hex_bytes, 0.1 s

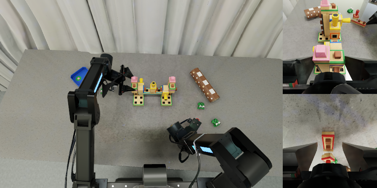R 214 888 192, 29 87 39, -80 0 60, 53. L -56 785 433, 76 65 -2, -2 0 -100, 63. Camera 936, -2 90 43, 100 2 0

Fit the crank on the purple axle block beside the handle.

8008027FA8008008005DE800800800800800800BA4
